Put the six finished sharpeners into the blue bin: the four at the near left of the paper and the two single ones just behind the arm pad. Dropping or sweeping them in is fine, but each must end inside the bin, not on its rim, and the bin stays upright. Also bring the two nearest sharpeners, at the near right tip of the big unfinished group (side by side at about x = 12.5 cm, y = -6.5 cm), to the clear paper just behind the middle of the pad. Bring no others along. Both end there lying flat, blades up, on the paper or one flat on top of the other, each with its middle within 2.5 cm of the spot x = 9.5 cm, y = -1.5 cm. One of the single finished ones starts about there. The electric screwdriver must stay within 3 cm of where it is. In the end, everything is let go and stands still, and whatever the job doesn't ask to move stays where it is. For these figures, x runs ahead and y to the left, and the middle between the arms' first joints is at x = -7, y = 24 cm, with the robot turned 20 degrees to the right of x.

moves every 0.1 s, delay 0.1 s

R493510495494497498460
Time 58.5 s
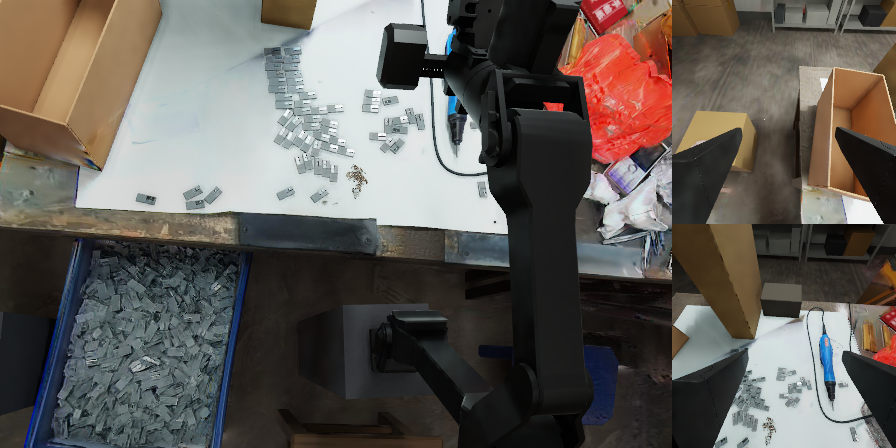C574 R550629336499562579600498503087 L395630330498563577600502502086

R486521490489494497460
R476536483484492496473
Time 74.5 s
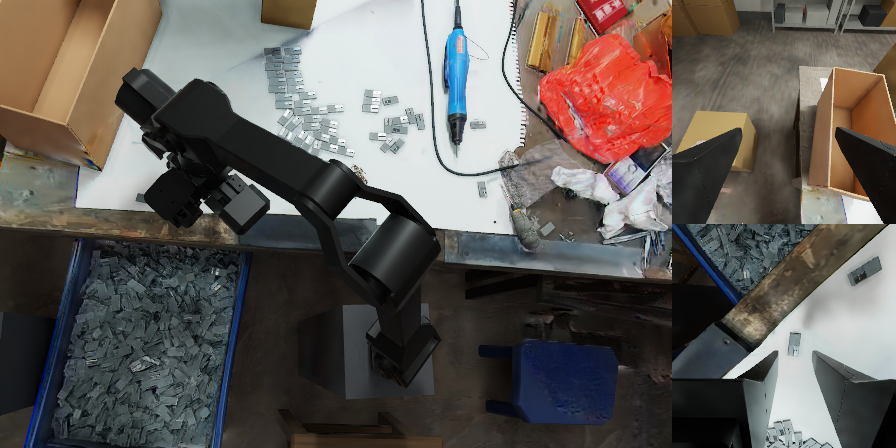C574 R483693304502600499426502568031 L395630330498563577600502502085

R502520502500510500500
R501517501500504500500
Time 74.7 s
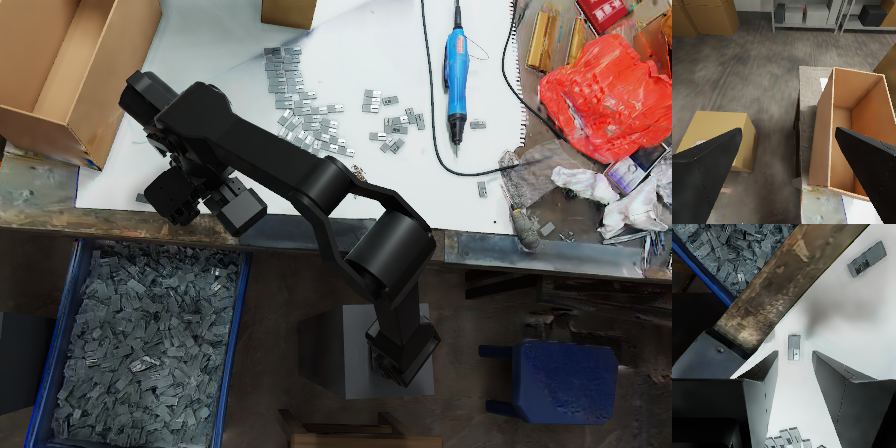C574 R483697305502600498433502574031 L395630330498563577600502502085

R500511500
R500506500
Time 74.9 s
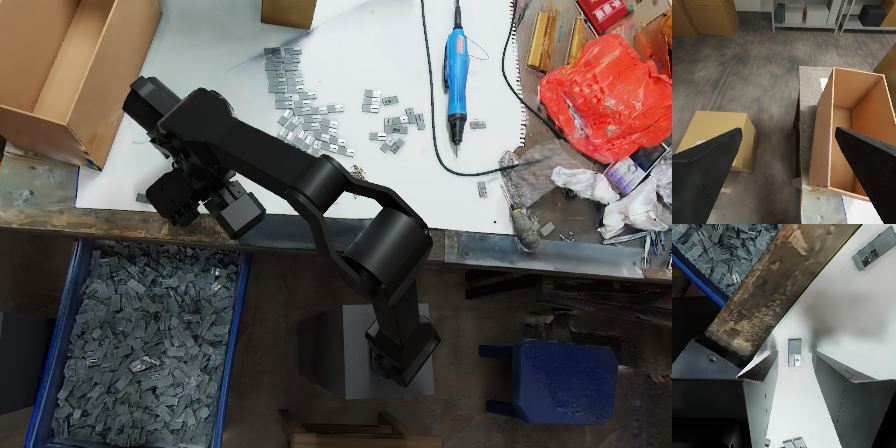C574 R483700305502600499435502576031 L395630330498563577600502502085

R500503500500500500476
R500503500500500500476
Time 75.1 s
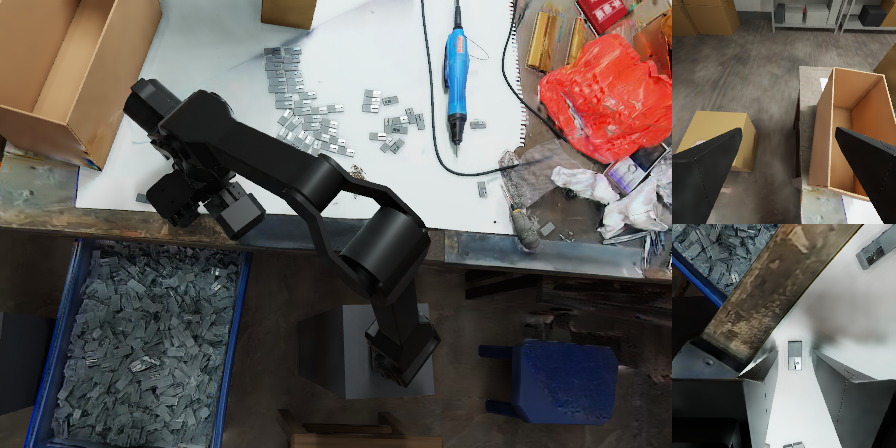C574 R483701305502600499435502576024 L395630330498563577600502502085

R500501500500500500489
hold
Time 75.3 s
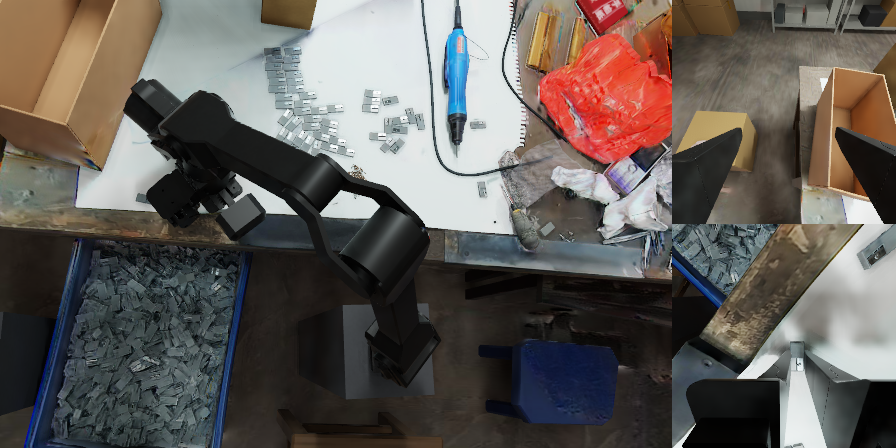C574 R483701305502600499435502576009 L395630330498563577600502502085

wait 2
R500493500
R500486500
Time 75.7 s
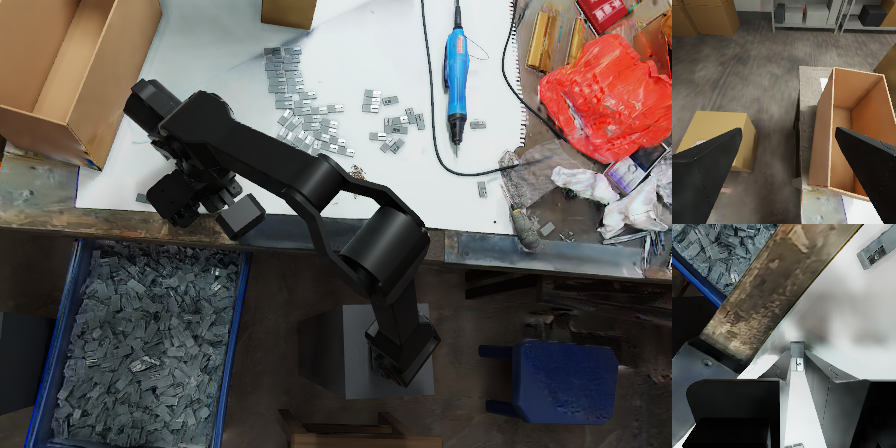C574 R483701305502600499435502576009 L395630330498563577600502502085

R492486481499508505500
R486490460497517510500
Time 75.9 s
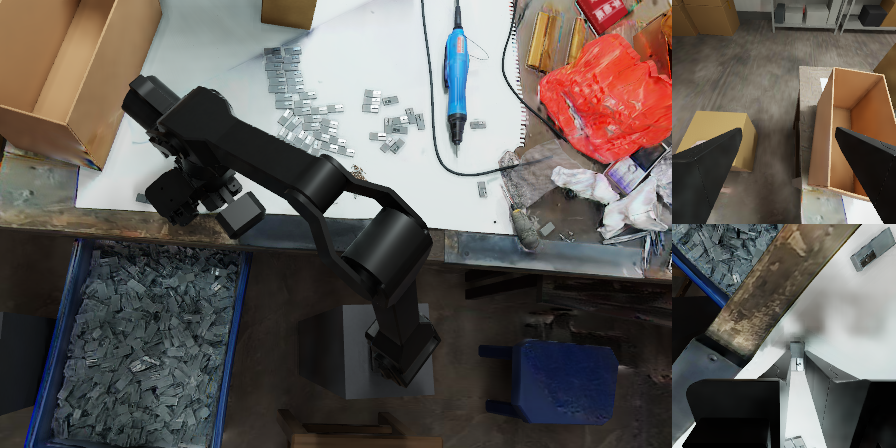C574 R483698304501600499435502576009 L395630330498563577600502502085

R480495442495526516500
R477497436495531519500
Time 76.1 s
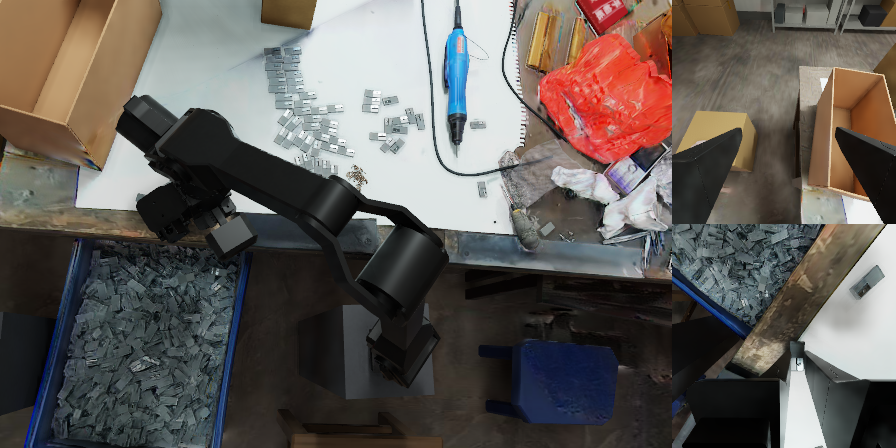C574 R480697295493600497446499584009 L395630330498563577600502502085

R481500443495528516500
R484500454496524514500
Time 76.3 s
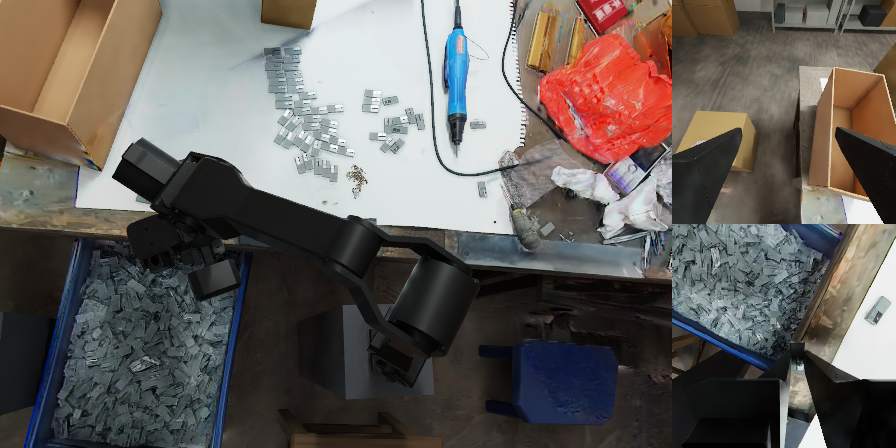C574 R475696282480598497466496594009 L395630330498563577600502502085

R492499477498513508500
R498500492499505503500
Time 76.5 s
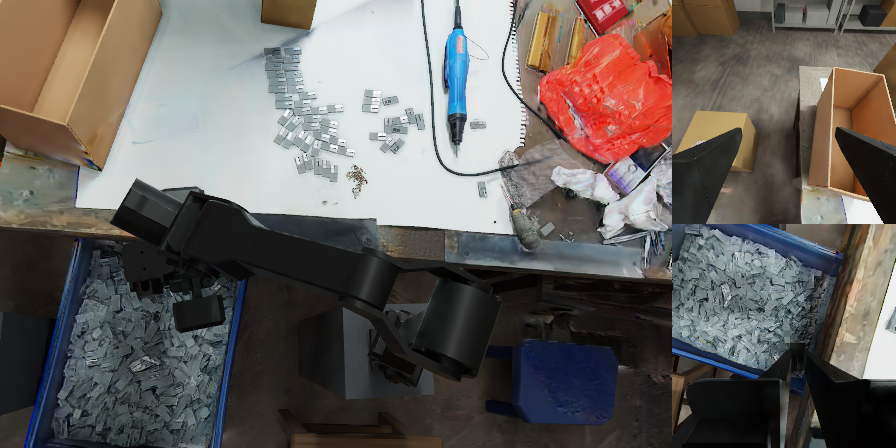C574 R472696274472596499481496598009 L395630330498563577600502502085

hold
hold
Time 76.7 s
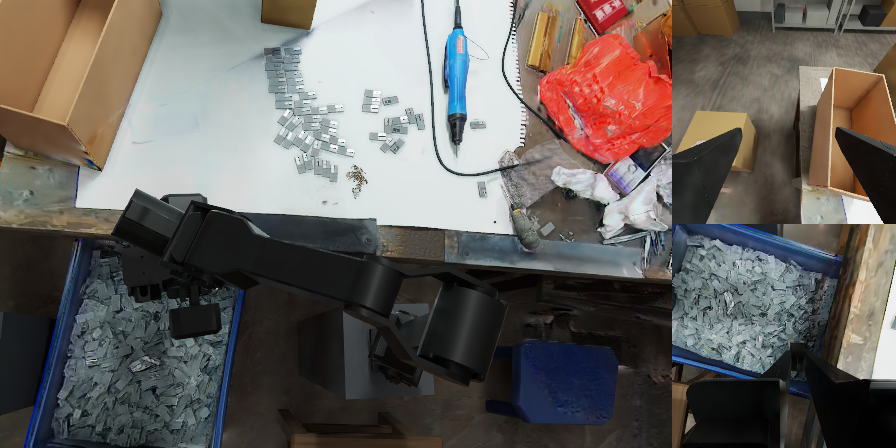C574 R472696273471596499483496598009 L395630330498563577600502502085

hold
hold
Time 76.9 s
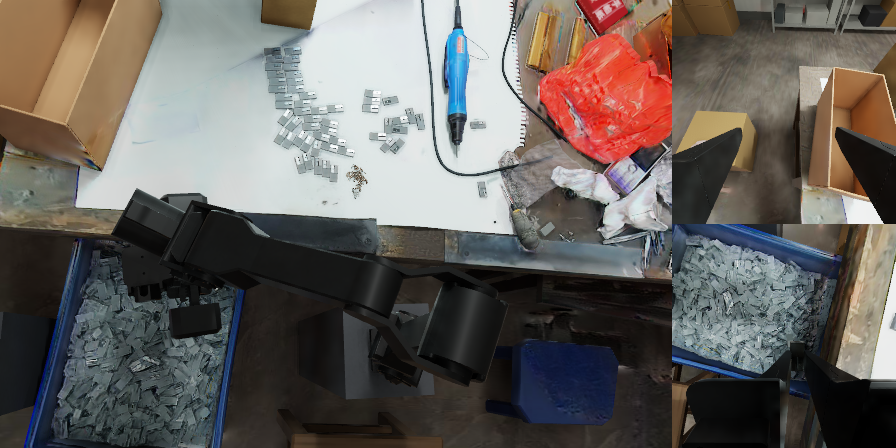C574 R472696273471596499483495598009 L395630330498563577600502502085

R494497514500506503522
R489495527499512507522
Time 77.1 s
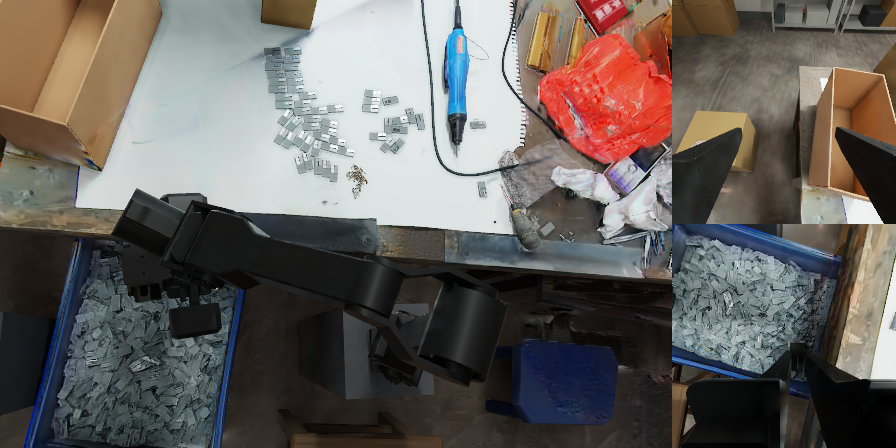C574 R472696274470595500484495599013 L395630330498563577600502502085

R482492549497518510514
R477490561496520512500
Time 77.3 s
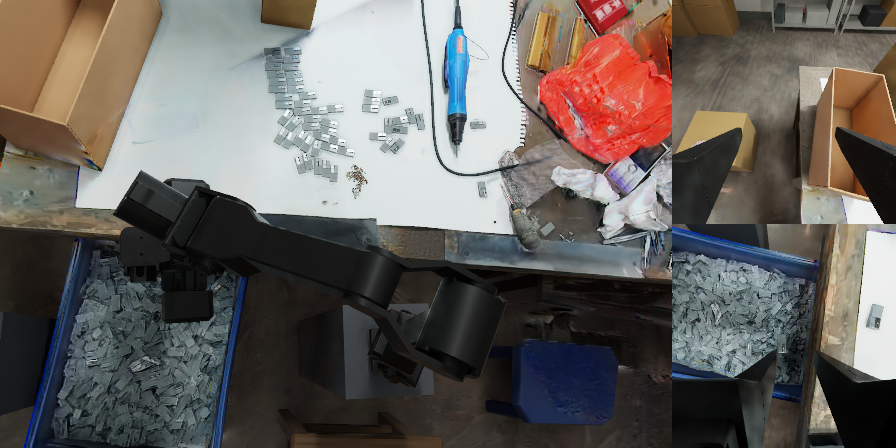C574 R469695281465594502494495600033 L395630330498563577600502502085

R479493556497518511500
R484497543498516510500
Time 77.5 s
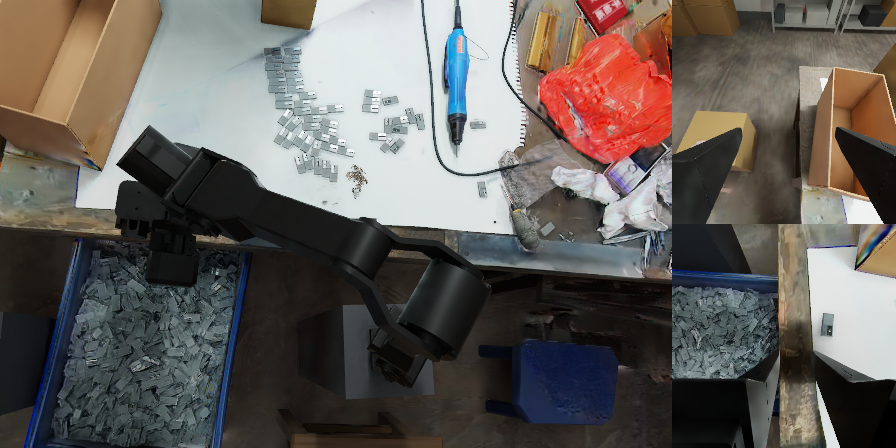C574 R465693293458591505508498600029 L395630330498563577600502502085

R491500521498508505500
R497500507499503502500
